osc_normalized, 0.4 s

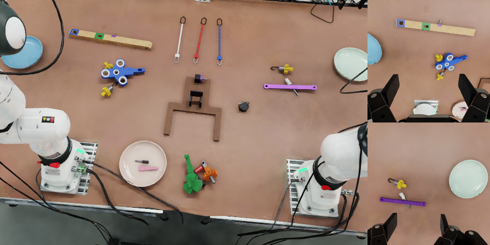R 566 -550 389, -7 -5 -100, 7 -100 4, 69. L 586 505 432, -1 -1 -100, 1 -100 1, 88. Camera -283 21 1153, 39 2 -92, 8 -100 1

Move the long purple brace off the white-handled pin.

[-0.202, 0.240, -0.461, -0.043, -0.034, 0.629, 0.01, 0.000, 0.000, 0.000, 0.000, 0.000, 0.000, -1.00]
